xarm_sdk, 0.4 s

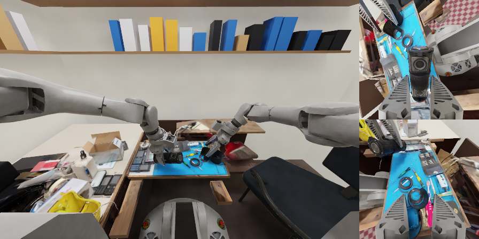R 378 -159 63, 8 54 -84, 99 -13 1, 92. L 282 101 89, 27 -16 -95, -90 30 -31, 71. Base. Camera -239 24 607, 89 0 -46, -1 -100 0
right.set_servo_cartesian([377.7, -158.5, 63.0, 179.1, -33.1, 83.0])
right.set_gripper_position(652)
left.set_servo_cartesian([282.4, 100.9, 89.0, -162.1, -3.6, -109.5])
left.set_gripper_position(501)
base.move(0.0, 0.0, 0.0)

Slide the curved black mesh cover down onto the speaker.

right.set_servo_cartesian([377.3, -153.3, 52.1, 179.3, -33.0, 82.6])
right.set_gripper_position(658)
left.set_servo_cartesian([282.3, 100.9, 89.0, -162.1, -3.6, -109.5])
left.set_gripper_position(320)
